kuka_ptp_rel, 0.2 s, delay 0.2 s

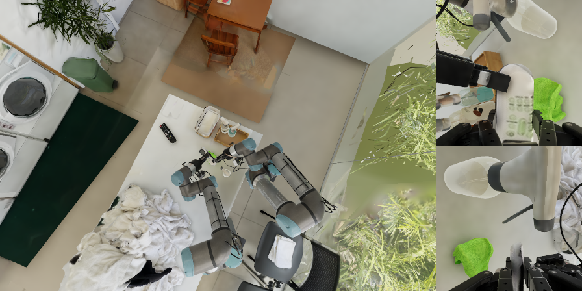R joints 56 -124 155 -129 -43 -3, 370 -161 158, 49 54 -68, 24 67 71, 19. L joints 46 -67 109 -154 -130 -32, 426 -159 151, -24 -67 -71, 24 66 -71, 53. Camera 300 -69 1551, 7 -14 -99, -89 -46 0

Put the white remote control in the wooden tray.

R: GRIP(0.4)
L: PTP_REL {A1 0.11, A2 -0.11, A3 -0.17, A4 0.70, A5 -0.18, A6 0.66}
L: GRIP(73.6)
